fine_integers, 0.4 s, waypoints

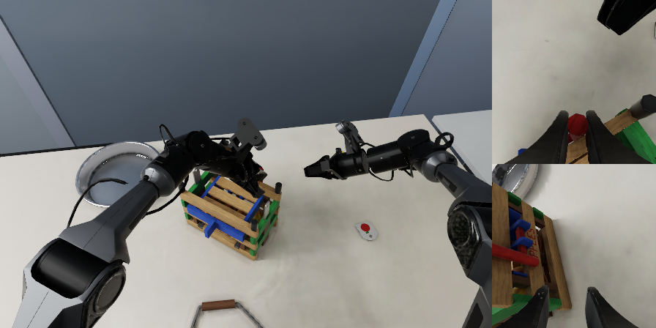R 474 -200 140, 30 77 -56, 44 -63 -64, 26. L 460 -70 169, 29 -64 -71, -92 -39 -1, 14. Camera 0 7 746, 65 -7 -76, -10 -99 0
47384,-20012,14050,-22047,-3603,-5973,2566,46025,-6994,16929,21503,-14269,8960,1413

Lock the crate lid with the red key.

47372,-20010,14042,-22044,-3621,-5973,2538,46765,-6072,16743,21487,-14370,8910,0
